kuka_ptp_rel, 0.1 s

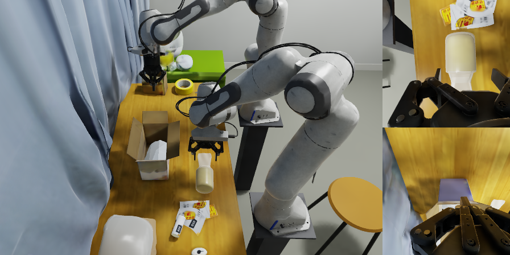R joints 20 -1 -17 -124 24 122 -103, 525 -197 270, -2 34 -94, -100 -5 0, 1. L joints -35 -11 -8 -156 17 129 35, 276 121 130, 0 36 -93, 100 -3 -1, 87. Camera 319 837 1084, 2 -69 -72, -100 -3 0

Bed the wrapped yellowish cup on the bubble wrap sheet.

R: PTP_REL {A1 -0.01, A2 -0.03, A3 -0.01, A4 0.02, A5 0.10, A6 -0.20, A7 -0.11}
R: GRIP(0.0)
L: PTP_REL {A1 0.61, A2 1.52, A3 0.32, A4 -0.66, A5 1.68, A6 2.26, A7 -1.16}
